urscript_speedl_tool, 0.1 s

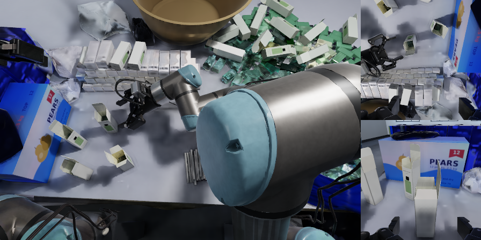R -235 665 334, -85 50 -18, -20 1 98, 88. L -349 354 314, 2 90 44, -100 0 5, 88. Camera 756, -2 90 43, 100 2 0

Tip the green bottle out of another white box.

speedl(in_tool([-0.002, -0.008, 0.080, 0.00, 0.00, 0.00]), a=5) # right
rq_move(0) # right
speedl(in_tool([0.000, 0.000, 0.000, 0.00, 0.00, 0.00]), a=5) # left
rq_move(0) # left
